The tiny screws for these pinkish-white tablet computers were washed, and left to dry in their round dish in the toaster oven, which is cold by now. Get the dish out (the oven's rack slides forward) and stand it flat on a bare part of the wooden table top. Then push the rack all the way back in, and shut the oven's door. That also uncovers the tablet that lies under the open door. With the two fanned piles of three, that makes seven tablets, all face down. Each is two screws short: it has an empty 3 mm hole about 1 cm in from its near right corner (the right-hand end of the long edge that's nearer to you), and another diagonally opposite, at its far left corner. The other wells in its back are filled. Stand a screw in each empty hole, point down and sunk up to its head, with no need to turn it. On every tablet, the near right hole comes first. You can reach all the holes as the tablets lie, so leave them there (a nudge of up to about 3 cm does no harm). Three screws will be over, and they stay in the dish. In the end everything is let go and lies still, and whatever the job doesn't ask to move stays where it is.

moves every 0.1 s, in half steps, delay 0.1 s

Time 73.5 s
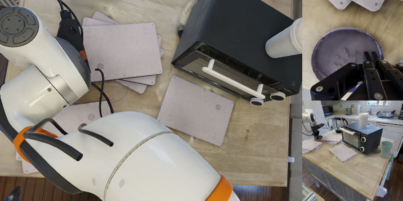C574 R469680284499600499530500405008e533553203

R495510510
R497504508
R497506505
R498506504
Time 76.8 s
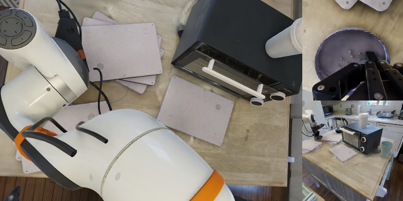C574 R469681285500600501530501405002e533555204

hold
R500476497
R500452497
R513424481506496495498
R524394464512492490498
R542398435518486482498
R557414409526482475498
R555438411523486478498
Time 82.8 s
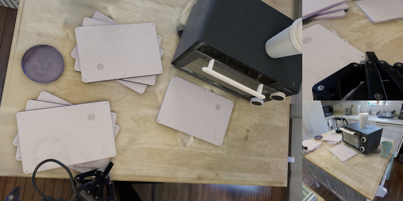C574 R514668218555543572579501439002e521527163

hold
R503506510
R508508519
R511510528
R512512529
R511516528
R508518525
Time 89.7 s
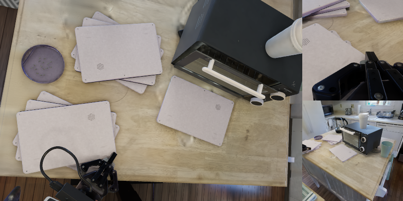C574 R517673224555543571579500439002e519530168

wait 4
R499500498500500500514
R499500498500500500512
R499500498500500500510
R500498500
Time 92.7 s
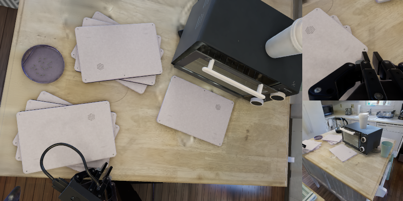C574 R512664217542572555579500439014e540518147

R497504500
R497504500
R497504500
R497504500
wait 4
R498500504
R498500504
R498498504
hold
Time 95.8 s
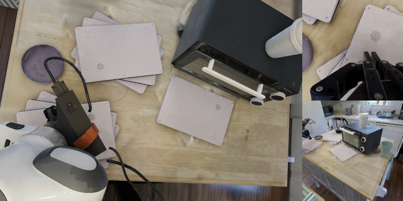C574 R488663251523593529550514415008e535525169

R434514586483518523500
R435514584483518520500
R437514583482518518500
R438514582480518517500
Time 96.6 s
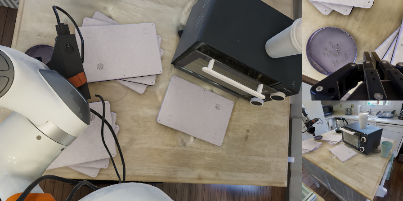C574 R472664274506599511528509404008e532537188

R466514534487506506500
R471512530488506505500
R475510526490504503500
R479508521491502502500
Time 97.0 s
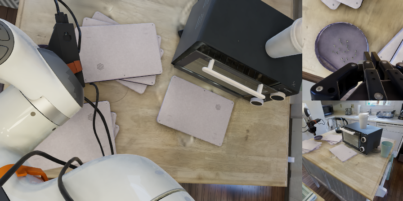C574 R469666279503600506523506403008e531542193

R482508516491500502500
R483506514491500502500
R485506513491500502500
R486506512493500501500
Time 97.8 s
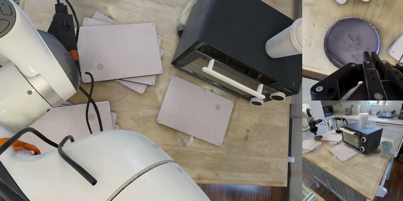C574 R465667284499600502517502402008e530547198

R498500494496496498500
R498500494496496498500
R498500494
R497500497
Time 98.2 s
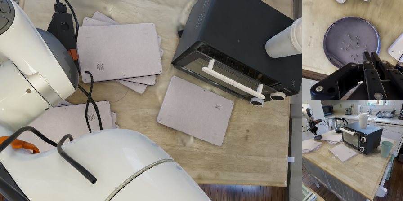C574 R465667284499600501518501402008e530548198

hold
hold
hold
hold
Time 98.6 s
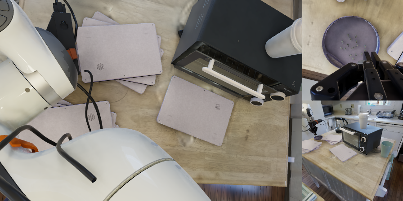C574 R464667284499600500519500402008e529548198

R504522499502502499500
R510540499502504499500
R514552501502506499500
R514554504503508500500
R511546509506508500500
R505536509507506502500
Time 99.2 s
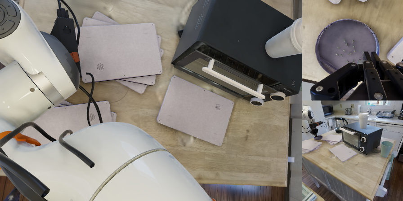C574 R466673282500600498519498402008e529550200

R502528509508506501500
R501522507507504499500
R501518507507504499500
R502516509507504499500
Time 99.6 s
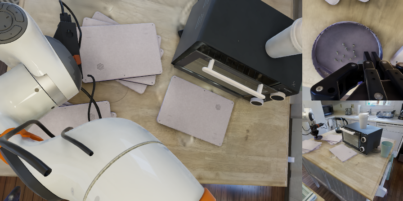C574 R466678282500600497518498402008e529553201

R502512511508504501500
R503510513508504501500
R503510513508504501500
R503508510507504499500
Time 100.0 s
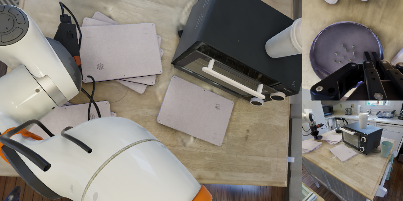C574 R466679282499600497518498402008e528553202

R503508510507504499500
R503506510507504499500
R502506511507504499500
R502506511507504499500
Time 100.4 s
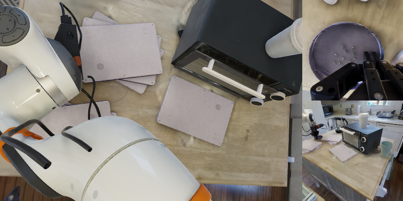C574 R466680282499600497518497402008e528554202

R502506511509504498500
R502506509507502499500
R502504506506502498500
R504504502
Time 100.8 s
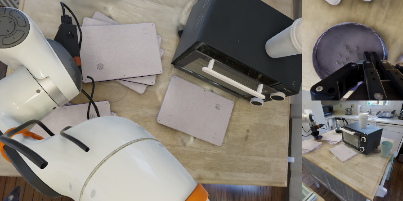C574 R466681284499600500516500401008e528554202

R504502499
R505502496
R505502496
R503500495
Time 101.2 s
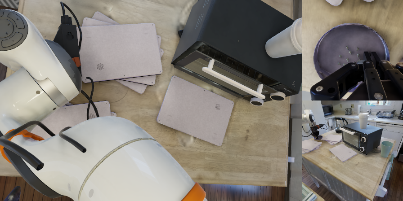C574 R466681284500600501516501401008e528554202

R502500496
R502500496
R502500496
R502500496
R502500496
R502500496
R502500496
R502500496
R502500496
R502500496
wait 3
R502500499500500500492
R502500499500500500492
R501500502500500500494
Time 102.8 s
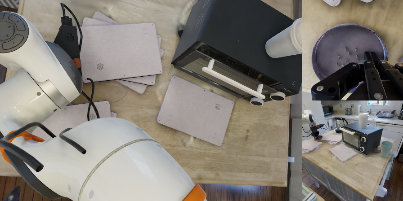C574 R466681283500600501516501401004e528554202

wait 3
R501476502
R501452502
R523424499503498492498
R546400495504496483498
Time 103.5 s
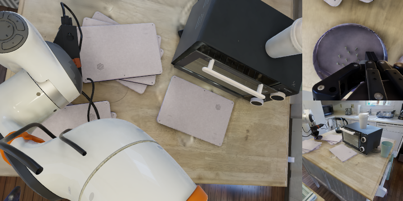C574 R466680284500600502516502401002e528552201

R575416489508494472498
R595438485511494464498
R584466484510496468498
R584484481508496467498
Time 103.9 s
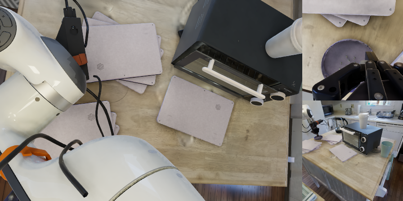C574 R476669284512599507519505402002e529546196

R588488483508494464498
R575488486508494467498
R579484488510496465498
R583480487510496462498
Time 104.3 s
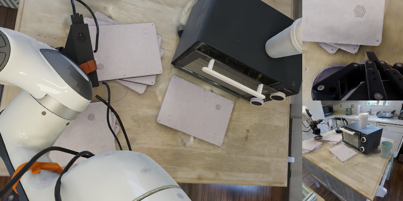C574 R487670282526596512522506403002e528543193

R573480490510496468498
R577480489508496467498
R583478489508496464498
R573478493508496467498
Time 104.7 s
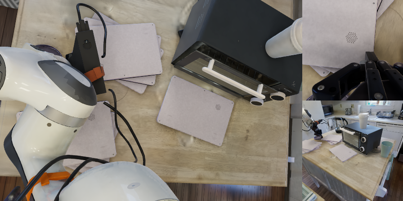C574 R500670281542589518527506404002e527541190

R576480490510496465498
R582480491510496462498
R570480493510496468498
R574480492510496465498
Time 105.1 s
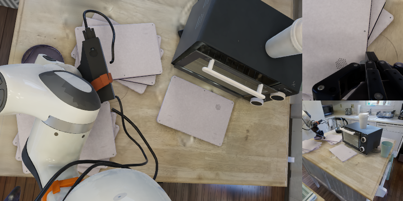C574 R511669280555581522530506405002e526540188

R581478494510496462498
R570476495510498468498
R573478496510498465498
R574478497510498465498
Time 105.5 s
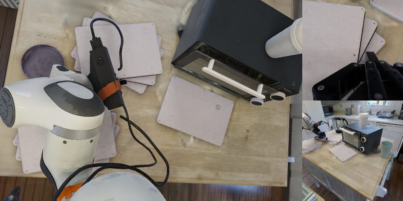C574 R523669278567569527533504406002e525540188

R565480499508498467498
R558488500508498469498
R549494502508498472498
R544500505508498475498
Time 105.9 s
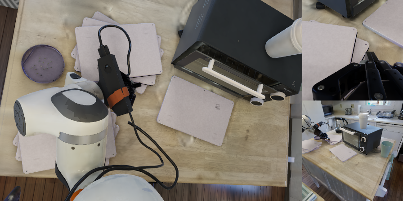C574 R536667276577556530535502406002e524540187

R535500507507498478498
R528500508504500480498
R522496510504500483498
R513494512504500486498
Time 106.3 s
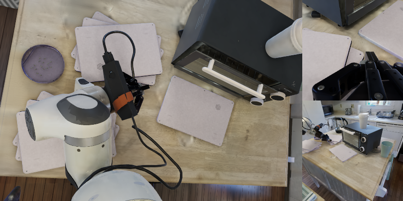C574 R542669275581549532536500407002e522542188

R505498515505500490498
R499504514505500493498
R496506514505500493498
R495506512503500495498
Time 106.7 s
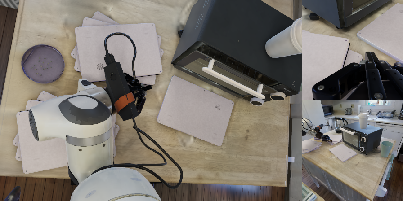C574 R544669275582547532536500407002e522543189

R495504515503500495498
R493500516503500495498
R494498518503500495498
R493496519
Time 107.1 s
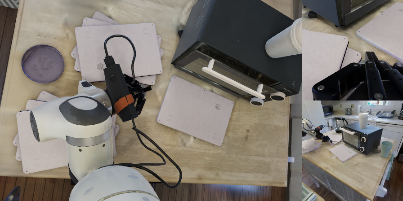C574 R544671274583546532536500407002e521544190

R493494519
R493494519
R493494519
R492496518
R493498514
R497500508
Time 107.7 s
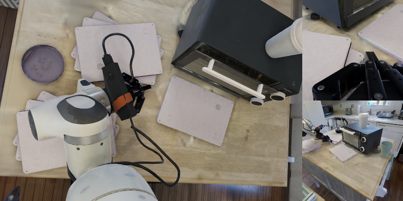C574 R543671276583544533537500407002e520545190

hold
hold
hold
hold
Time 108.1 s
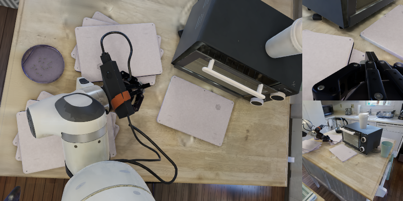C574 R543671277584543533537500407002e520546191

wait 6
R514502507
R522504513
R528508518
R527512522
R521516521
R517518523
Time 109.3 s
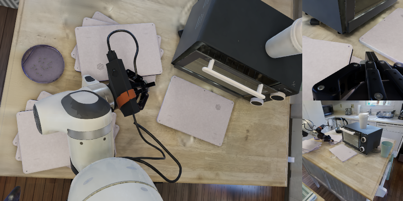C574 R547670278585542532535500406002e521546192

R508520519
R502522517498496504498
R497524515498496504498
R496522514498496504498
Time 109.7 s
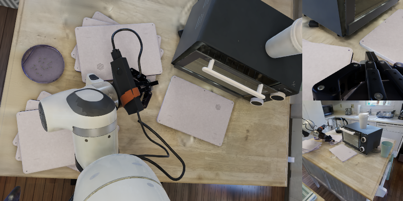C574 R549670279585542532535500406002e521546192

R495522512498496504498
R495520512498496504498
R495518512498496504498
R495518512498496504498
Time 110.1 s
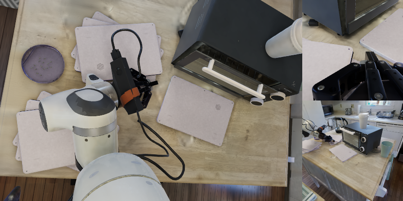C574 R549671279585542532535500406002e521547193

R495518512500496506498
R496516511
R499512508
R501506504
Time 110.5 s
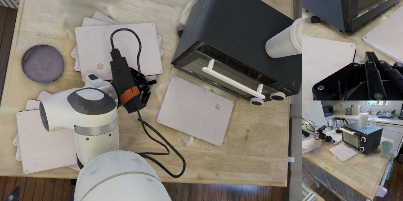C574 R549673280584544533536500407002e521547193

hold
hold
R499500498
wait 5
R499502498
hold
hold
hold
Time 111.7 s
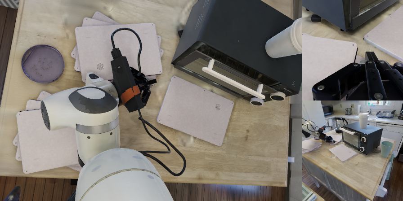C574 R549674281583544533536501407002e521548194

hold
hold
hold
hold
hold
R500502500
hold
hold
hold
hold
R500502500
hold
hold
hold
hold
R498502501
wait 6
R500502500
hold
hold
hold
hold
R500496500
R500490500
R500484500
R500478500
R500470500
R500462500
R490464495
R485468486
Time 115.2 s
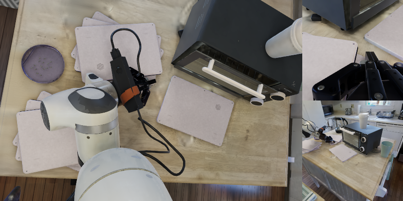C574 R548674281583544533537501407002e521548194

R483476477
R484480472
R487480469
R490480467496504495498
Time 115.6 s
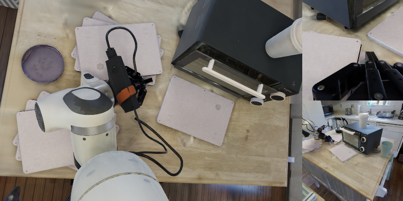C574 R545673282582545535538502408002e521547193

R493480464496506495498
R496480464497506497498
R500482466497506497498
R507480468497506497498
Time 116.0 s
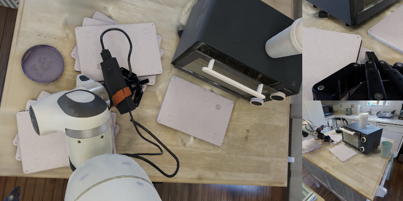C574 R542673281582545536539502408002e520547193

R510480468497508497498
R511480470497508497498
R511480470497508497498
R506482474497506497498
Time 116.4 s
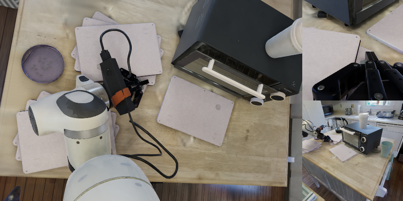C574 R542673280583544535538502408002e520547192

R504484480
R501490489
R502494496
hold
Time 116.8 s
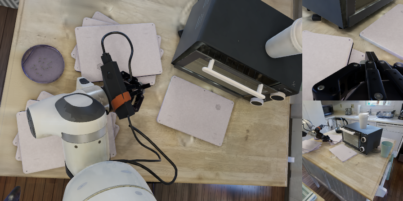C574 R543671277584544533536501407002e520545191

hold
R501504504
R501504504
R501504504
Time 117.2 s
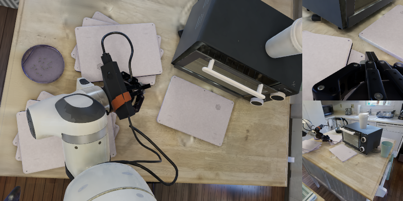C574 R543670276584544533536500407002e520545191

R501504504
R501504504
R501504504
R500504503
R500504503
R500504503
R500504503
R510508512
R521510519
R526512525
R526512528
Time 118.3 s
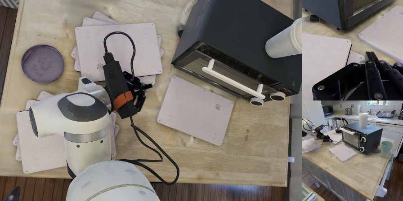C574 R545671277584544531535500406002e521545191

R519512528
R512512529501494502498
R507510526501492502498
R502512524501492502498
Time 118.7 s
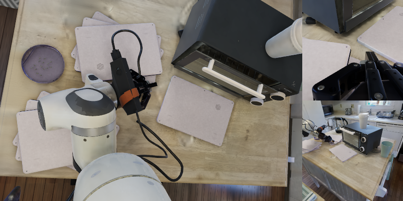C574 R549672278585544529533499406002e522546193

R498512523501492502498
R496510520501492502498
R496508520503492500498
R496508520503492500498
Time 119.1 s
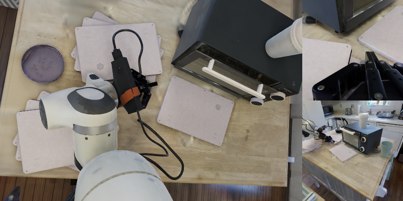C574 R549672278585544529533499406002e522547193

R496506520504492502498
R496506520504492502498
R497506515504494502498
R499504508
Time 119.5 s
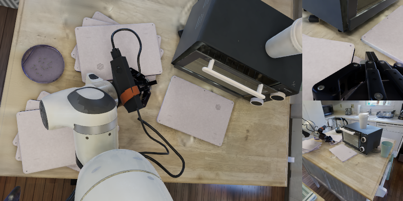C574 R549673280584544531535499406002e521547194

R500504503
hold
hold
hold
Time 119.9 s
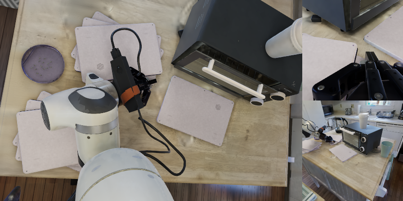C574 R549674281584544533537500407002e521548194

hold
hold
R499500498
hold
hold
hold
R499502498
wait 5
R502502499
hold
hold
hold
